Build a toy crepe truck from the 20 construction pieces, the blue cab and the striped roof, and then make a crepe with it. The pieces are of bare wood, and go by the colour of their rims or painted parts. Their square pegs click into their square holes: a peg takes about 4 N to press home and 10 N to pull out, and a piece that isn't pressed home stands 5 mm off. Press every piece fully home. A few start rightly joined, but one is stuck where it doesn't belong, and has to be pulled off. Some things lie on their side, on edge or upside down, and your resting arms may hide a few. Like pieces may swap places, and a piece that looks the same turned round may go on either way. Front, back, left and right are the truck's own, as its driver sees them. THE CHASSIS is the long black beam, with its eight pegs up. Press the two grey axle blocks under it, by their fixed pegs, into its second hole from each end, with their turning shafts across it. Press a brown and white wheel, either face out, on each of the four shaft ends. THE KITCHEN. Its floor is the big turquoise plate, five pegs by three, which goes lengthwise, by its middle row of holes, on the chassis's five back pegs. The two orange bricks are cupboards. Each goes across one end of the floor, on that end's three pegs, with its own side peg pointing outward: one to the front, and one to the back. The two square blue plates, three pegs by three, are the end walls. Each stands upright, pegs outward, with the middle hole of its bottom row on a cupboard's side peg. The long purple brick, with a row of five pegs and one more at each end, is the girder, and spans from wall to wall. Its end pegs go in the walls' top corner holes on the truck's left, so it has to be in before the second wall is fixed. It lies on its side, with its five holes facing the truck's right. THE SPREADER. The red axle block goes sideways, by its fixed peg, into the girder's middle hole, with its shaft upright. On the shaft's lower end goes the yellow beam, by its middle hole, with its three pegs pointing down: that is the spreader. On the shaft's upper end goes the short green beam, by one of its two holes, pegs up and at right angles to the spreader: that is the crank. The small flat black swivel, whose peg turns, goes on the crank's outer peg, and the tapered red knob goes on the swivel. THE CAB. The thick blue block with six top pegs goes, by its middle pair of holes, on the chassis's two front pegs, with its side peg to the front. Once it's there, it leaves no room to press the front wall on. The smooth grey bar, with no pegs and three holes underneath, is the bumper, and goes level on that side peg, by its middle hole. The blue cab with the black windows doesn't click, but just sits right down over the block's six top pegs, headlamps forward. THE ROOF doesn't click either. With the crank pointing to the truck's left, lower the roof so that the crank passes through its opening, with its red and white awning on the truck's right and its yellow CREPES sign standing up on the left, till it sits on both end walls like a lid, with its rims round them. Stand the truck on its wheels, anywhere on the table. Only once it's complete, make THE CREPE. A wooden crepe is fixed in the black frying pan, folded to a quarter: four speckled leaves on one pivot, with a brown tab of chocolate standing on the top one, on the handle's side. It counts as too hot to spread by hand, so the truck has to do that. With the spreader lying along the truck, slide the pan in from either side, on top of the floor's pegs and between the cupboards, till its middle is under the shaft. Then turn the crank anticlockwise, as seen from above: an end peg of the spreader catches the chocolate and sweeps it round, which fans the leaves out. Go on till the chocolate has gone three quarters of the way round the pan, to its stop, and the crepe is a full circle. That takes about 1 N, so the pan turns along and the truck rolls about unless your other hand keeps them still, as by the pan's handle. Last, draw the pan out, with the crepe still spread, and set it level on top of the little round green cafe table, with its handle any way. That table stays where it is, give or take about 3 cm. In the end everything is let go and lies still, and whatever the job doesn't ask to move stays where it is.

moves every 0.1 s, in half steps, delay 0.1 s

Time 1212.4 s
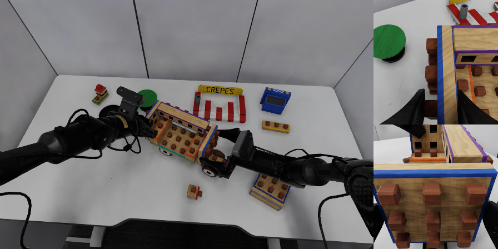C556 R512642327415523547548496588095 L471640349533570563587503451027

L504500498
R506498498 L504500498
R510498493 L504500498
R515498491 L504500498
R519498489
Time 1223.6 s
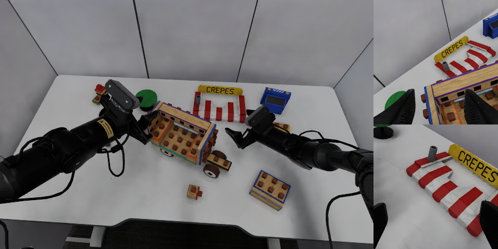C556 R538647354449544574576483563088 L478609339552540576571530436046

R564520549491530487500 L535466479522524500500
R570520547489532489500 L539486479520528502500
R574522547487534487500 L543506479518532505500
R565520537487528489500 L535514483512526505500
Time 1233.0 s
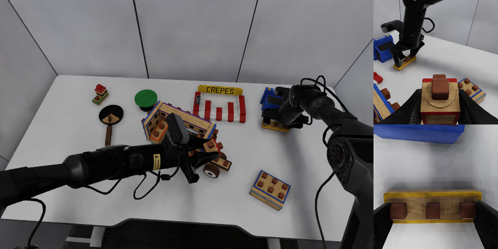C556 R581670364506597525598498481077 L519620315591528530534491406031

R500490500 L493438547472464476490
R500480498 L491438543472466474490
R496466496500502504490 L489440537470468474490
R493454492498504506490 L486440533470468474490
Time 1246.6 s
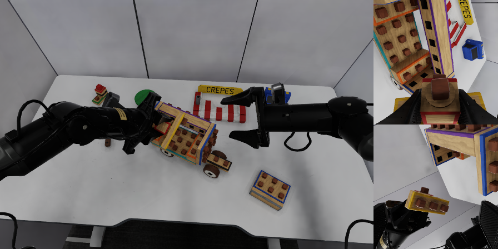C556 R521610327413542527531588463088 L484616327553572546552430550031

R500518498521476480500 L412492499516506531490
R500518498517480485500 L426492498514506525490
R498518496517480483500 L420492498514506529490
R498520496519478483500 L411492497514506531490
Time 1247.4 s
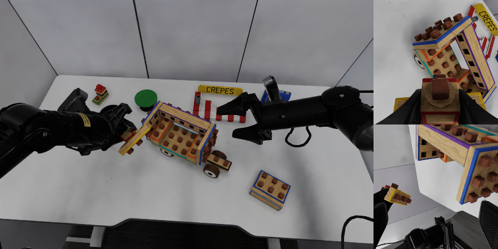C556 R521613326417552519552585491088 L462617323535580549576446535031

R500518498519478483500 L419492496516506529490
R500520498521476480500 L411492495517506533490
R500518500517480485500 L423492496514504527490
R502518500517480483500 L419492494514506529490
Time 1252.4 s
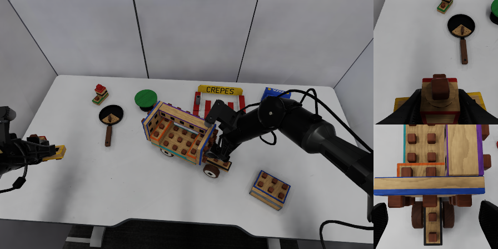C556 R516636327456586524545498589088 L413615315493576564600504506031

R488514501
R490512501
R490508499
R492506499500500502460
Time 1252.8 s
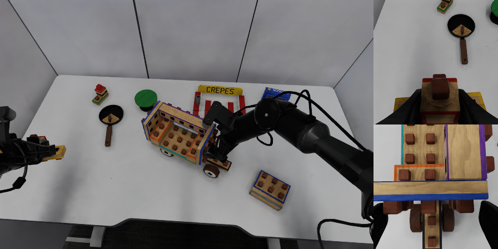C556 R515638327456586525545497589088 L413615315493576564600504506031

R494502496500500502460
R496502496500500500460
R496502496498500500460
R496502496498500500460
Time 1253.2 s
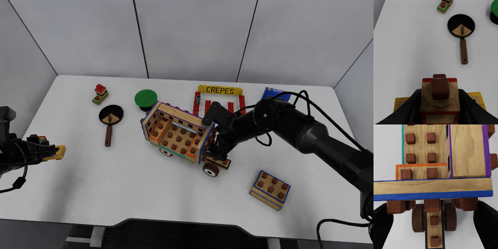C556 R514638328456586525545497589077 L413615315493576564600504506031

R498502496
R498502498
R498502496
R498502498
R498502498
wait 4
L506498506502502500490
L513496511504506498490
L521494518506508498490
L528492524506512498490
L538488531510516495490
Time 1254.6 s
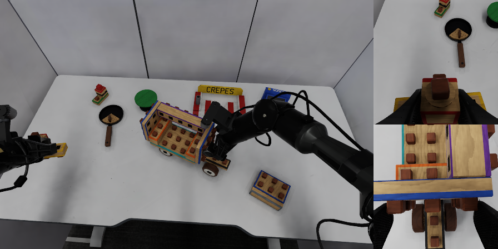C556 R514638328456586525545497589077 L414614317495574567600503504031

L545488539510518493490
L558482548513522491490
L568476555517526491490
L553478542514520493490
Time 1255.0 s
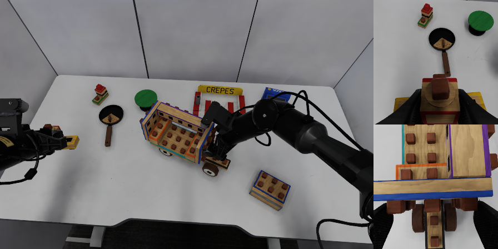C556 R514638328456586525545497589077 L422612322504571571600499494031

L557476542516520493490
L565476543515522491490
L574474547517524491490
L580474546519524489490
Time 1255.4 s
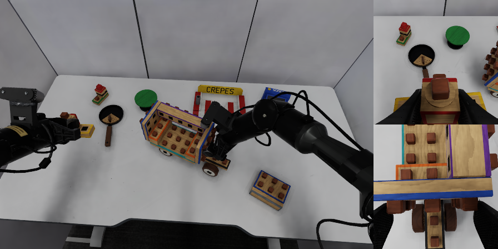C556 R514638328456586525545497589077 L432609329516564575598496483031

L584474546519524489490
L583476542519522489490
L587484538517520489490
L591490533515520487490
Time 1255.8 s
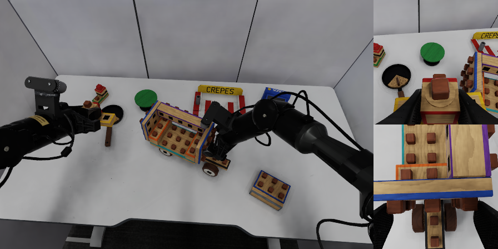C556 R514638328456586525545497589077 L445607336529556577595492470031

L590496529515520487490
L590502523513518489490
L592508519513516489490
L589516515511514489490
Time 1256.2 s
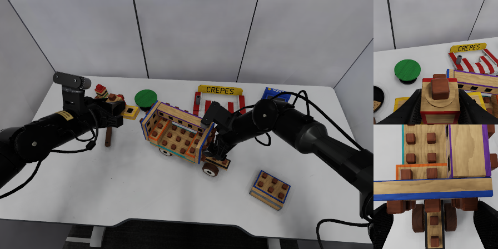C556 R514638328456586525545497589077 L460606340541547578591489459031

L587526510510510493490
L585534506508508495490
L582536502508506497490
L574548496504504502490
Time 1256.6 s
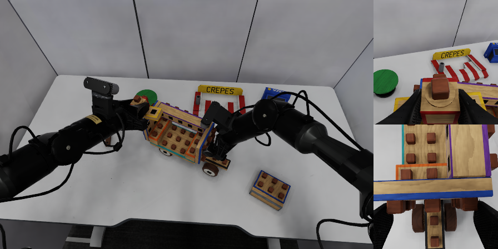C556 R514638328456586525545497589077 L474610342548541578587487453031

L564560491502502506490
L549558490501500508490
L543564485501500512490
L539564483501500514490
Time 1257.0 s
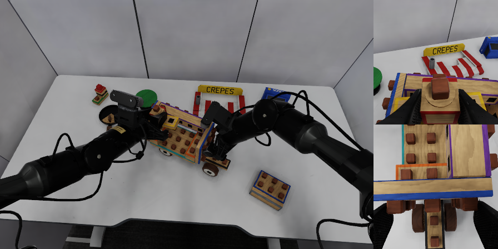C556 R514638328456586525545497589077 L483619341547541578587490452031

L529554486501500512490
L525548486501500512490
L521542488501500512490
L521540488501502512490
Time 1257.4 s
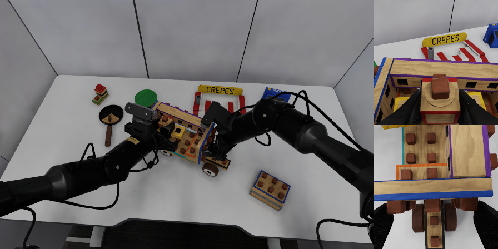C556 R514638328456586525545497589077 L487628339544544579588496453031

L517536493501500510490
L518530495501502508490
L516524497501502508490
L516522499500502506490
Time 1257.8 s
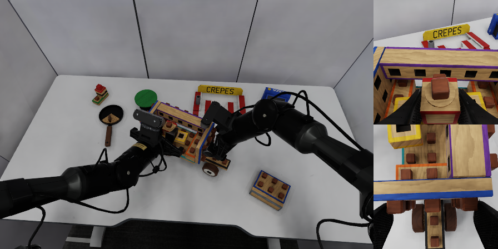C556 R514638328456586525545497589077 L489633338541546579589500454031

L518516503500502506490
L519512507
L521508508502502504490
L519504507
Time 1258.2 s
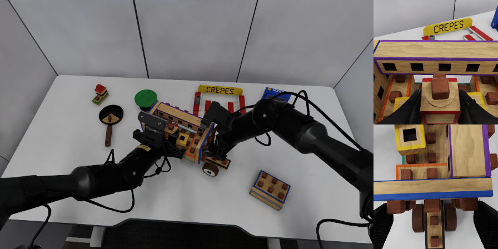C556 R514638328456586525545497589077 L490636339539548579589503454031

L516500503
L514496499
L512496499
L512496499
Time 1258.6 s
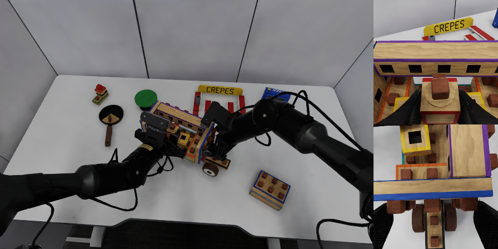C556 R514638328456586525545497589077 L491637340538548579589504455031

L512496497
L510498497
L506500498
hold
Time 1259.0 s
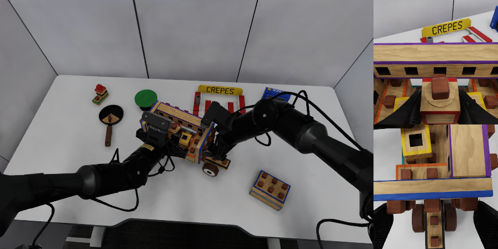C556 R514638328456586525545497589077 L492637339539547579589504454031

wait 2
L502500506496502500490
L503502512494504502490
L503504512492504503490
L497506508492500503490
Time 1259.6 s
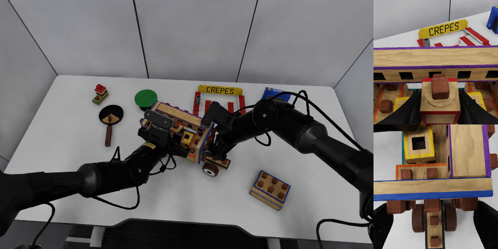C556 R514638328456586525545497589077 L494636340541548578587505452031

L496506504
L494506502
L494506500
L496506500
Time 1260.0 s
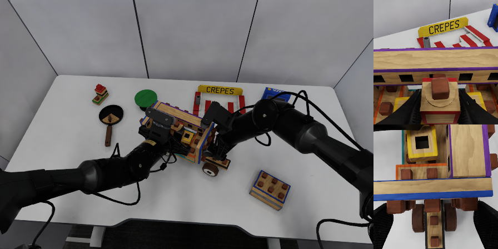C556 R514638328456586525545497589077 L494636341540549577588504452031

L496506500
L496504500
L496504500
hold
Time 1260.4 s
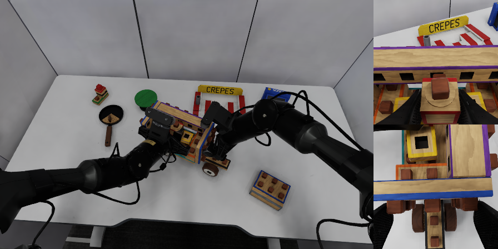C556 R514638328456586525545497589077 L493637341540550577588504452031

hold
hold
hold
L498500500
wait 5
L498498498
hold
L500498500
L500496502
L503496508
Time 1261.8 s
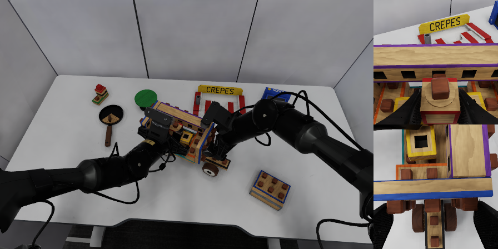C556 R514638328456586525545497589077 L493637341540551576588504452031

L505496512
L507494510
L507496508
L504496506
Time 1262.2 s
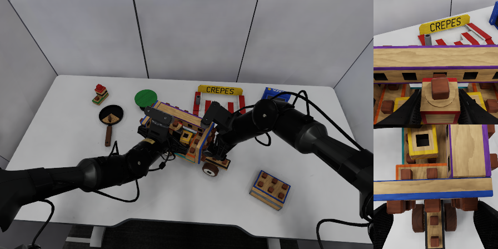C556 R514638328456586525545497589077 L493637341540551576588504452031

L504496506
L504496506
L504498506
L504500504
hold
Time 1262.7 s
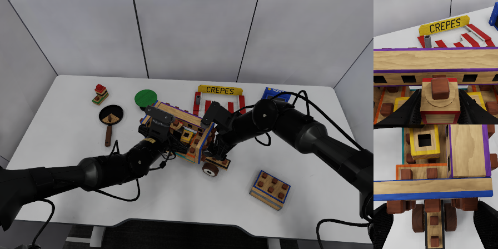C556 R514638328456586525545497589077 L493637342540551577588504452031

hold
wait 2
R492506475492490501490 L501490516506498498490
R484512451484482499490 L500480530512496495490
R477518428476474498490 L501472534516494495490
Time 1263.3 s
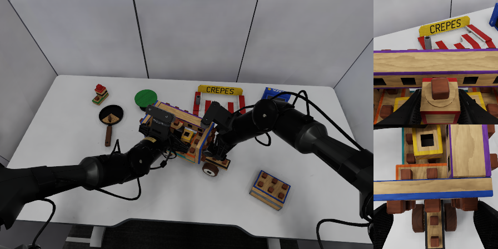C556 R514638328456586525545497589077 L494637343540550577588504452031

R469526402468466496490 L497462536518492495490
R469524404468466496490 L494462533518492495490
R471524404469466494490 L494462529516494497490
R473524404469466494490 L494462529516494497490
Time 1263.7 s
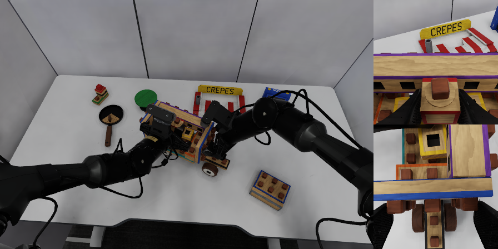C556 R513638328455586524545498589077 L494637344540549578588504453031

R473526402471466494490 L494462527516494497490
R480520423480474496490 L496470520512496497490
R488514443484480497490 L497476514508496497490
R491512455488484497490 L499482512506498498490
R491512455490484497490 L499482510506498498490
R493508464492488499490 L501486508504498498490
R496506472494492498490 L500488506
R498506478496492498490 L500490504502500498490
R499504482498494498490 L502492502
R501502488500496498490 L502494500
R503500492502498500490 L502496500500500498490
R504500498502500500490 L502498498498502498490
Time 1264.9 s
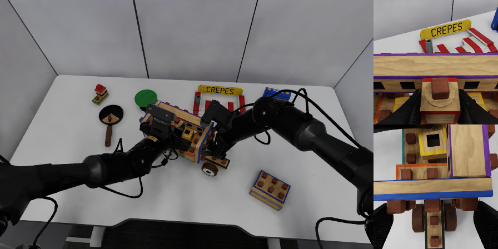C556 R513638328455586524545498589077 L494637344540549578588504453031

R506498502504500500490 L502498498
R504498502 L502498498
R506500500 L502498498
R506500498 L504498498
R506500498 L502498498
R506500498 L502498498
R506500498
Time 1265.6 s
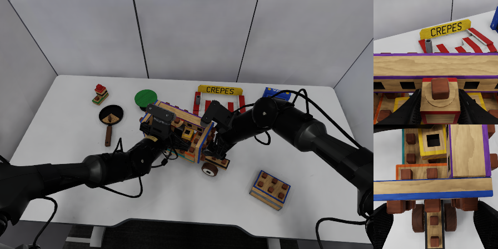C556 R513638328455586524545498589077 L494637344540549578588503452031

R504500500
hold
hold
hold
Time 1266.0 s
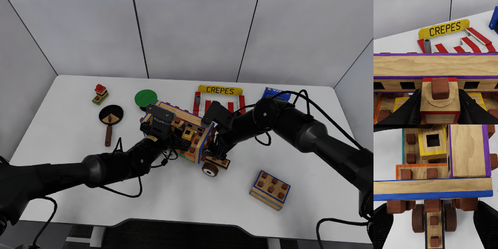C556 R514638328455586525545498589077 L494637344541549577588503452031

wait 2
R500500500500500500514 L500500500500498500517
R500500500500500500512 L500500500500498500517
R500500500500500500510 L500500500500500500514
R498492504
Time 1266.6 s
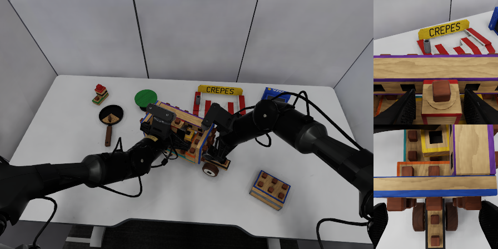C556 R514639327456586524543498590088 L494637344541549577588503452046

R498492506
R498492506
R502482504 L495496490
R506476500 L491490483
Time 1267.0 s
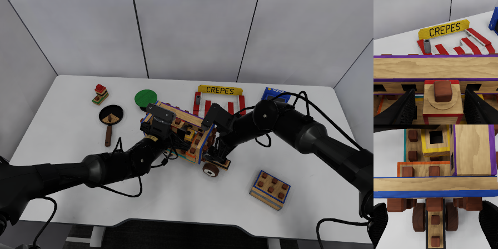C556 R514639327456586524544498590088 L494636344541549577588503452046

R514466495500504500500 L486484473
R521458492 L481482465
R529450490500512500500 L479472459500502500500
R535450487498518498500 L473464458498502496500
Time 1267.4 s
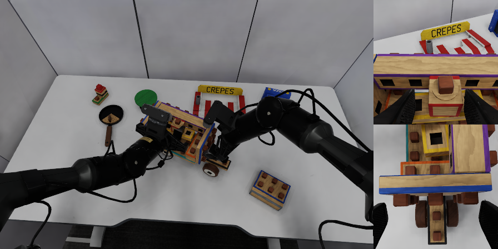C556 R515636326456587523545499589088 L492633341540548578588502453046

R537456487498526498500 L464450475497504488500
R535462487496530498500 L457442489495508482500
R529470490498528498500 L462452501495508484500
R529476488496528498511 L452458500493506490500
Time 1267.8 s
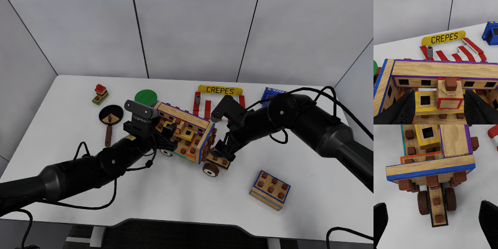C556 R520629324460588527556500583088 L486624338545546577587495452046

R531480486496530498511 L442464496491504493500
R533480483496532498506 L433460495490504495500
R533484481496532498500 L425468490488500499500
R533488481496532498500 L421478484486498503500
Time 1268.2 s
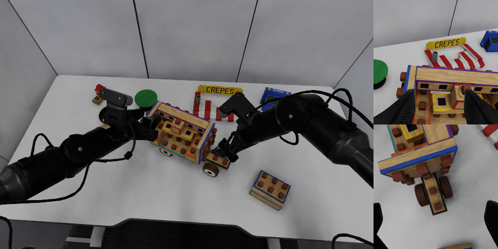C556 R525626323466589531569502572098 L476616339549546574586488451046

R531494482496532498500 L418484482486494507500
R531502482494532498500 L414490478485488509500
R531506482494532498500 L412492477487486511500
R531510482494532498500 L412496475485484511500
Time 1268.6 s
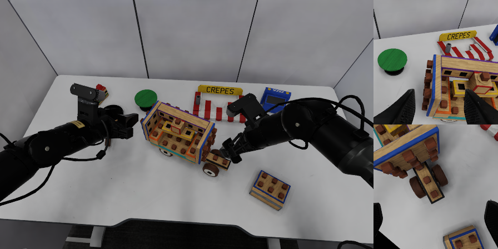C556 R530626320473590533581503558098 L462614336544553573589487456046

R531512482496534498500 L412500473485482513500
R531512482498534498500 L414502470485480513500
R531512484498534500500 L413502468485478513500
R529510488500532500500 L413504466485476513500
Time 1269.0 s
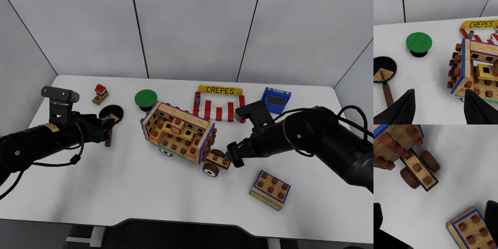C556 R535629317481592533591504542098 L447614332532561572594490467046

R527510490500532500500 L415504464485474513500
R527508492502532500500 L417504464487474513500
R531510490500536500500 L417502460487472513500
R535514487498540500500 L417502458487470513500
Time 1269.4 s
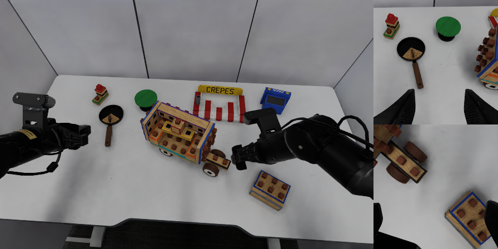C556 R540632314488594533597504525098 L432615326518569571598495481046

R527510490500532500500 L437502467489478511500
R529512488500534500500 L446502470491480509500
R535514483498538498500 L450500470493480509500
R541526483498544498500 L454500471492480507500
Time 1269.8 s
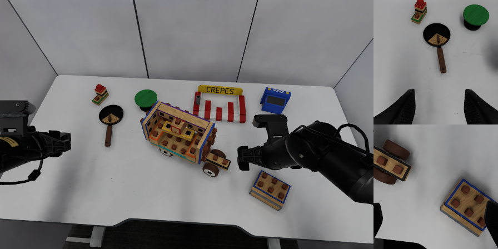C556 R546635312495595532600503504098 L422615321505573568600499494046

R543536481496548498500 L458500473492482507500
R545552481496548498500 L464500479494486506500
R543562485496548498500 L470498480496488506500
R539566487496544498500 L481498487498492504500
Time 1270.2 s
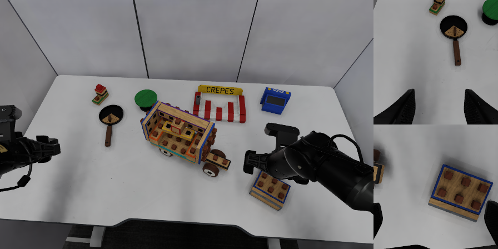C556 R553641307505596528598501479098 L415616316496576565600502503046

R537566487496540498500 L489498493
R527548492498528498500 L494498496
R522542494500522498500 L496498498
R520538497500518498500 L496498498
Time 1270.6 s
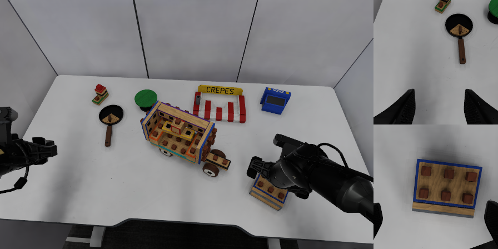C556 R558651304512597523591499459098 L414615315494576564600503505046

R518536497500516500500 L496498500
R516534499502512500500
R512530501502508500500
R510526503
